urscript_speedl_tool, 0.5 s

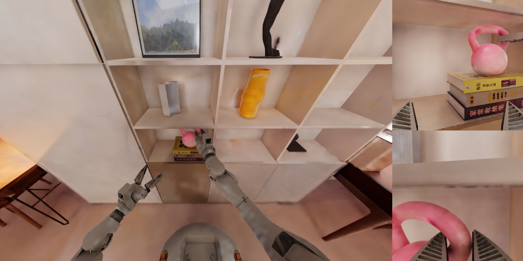R 16 467 633, -24 1 97, 97 0 24, 35. L -262 598 408, 38 0 93, 93 0 -38, 119. Base. Camera 717, 0 59 81, 100 0 0

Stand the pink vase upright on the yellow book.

speedl(in_tool([-0.004, 0.001, 0.014, -0.01, 0.00, 0.00]), a=5) # right
rq_move(255) # right
speedl(in_tool([0.000, -0.001, 0.000, 0.00, 0.00, 0.00]), a=5) # left
rq_move(0) # left
set_base([0.000, 0.000, 0.000])
